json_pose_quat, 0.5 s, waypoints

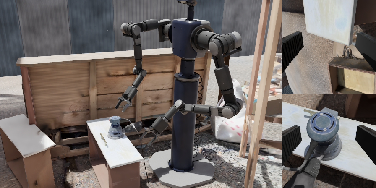R 496 -94 570, 66 26 -70, 36 -93 0, 73. L 429 241 466, 73 4 -68, -68 -2 -73, 72. Camera 966 1602 1333, -33 -88 -34, -94 35 0
{"right": {"position": [0.496, -0.094, 0.570], "rotation": [0.070, -0.907, -0.169, -0.379], "gripper": 0.073}, "left": {"position": [0.429, 0.241, 0.466], "rotation": [0.290, -0.660, 0.636, -0.273], "gripper": 0.072}}

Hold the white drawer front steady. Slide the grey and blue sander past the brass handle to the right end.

{"right": {"position": [0.501, -0.086, 0.540], "rotation": [0.069, -0.908, -0.172, -0.377], "gripper": 0.075}, "left": {"position": [0.437, 0.240, 0.430], "rotation": [0.291, -0.662, 0.635, -0.272], "gripper": 0.067}}
